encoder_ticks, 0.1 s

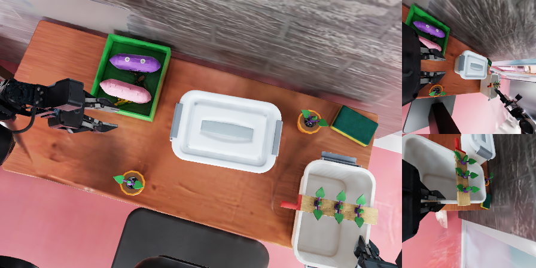R joints 55 -18 -27 -137 -30 50 13, 214 -352 117, 60 15 -79, 7 -99 -14, 3. L joints 26 53 12 -124 11 25 -67, 322 264 224, 16 -69 -71, -97 -23 0, 29. Camera 203 27 1049, 17 5 -99, 27 -96 0
2671,1844,1741,484,1710,2614,2194,3,2347,2648,2181,633,2169,2332,1283,29

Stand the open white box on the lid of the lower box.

2680,1848,1703,434,1684,2651,2194,0,2347,2648,2181,633,2169,2332,1283,30
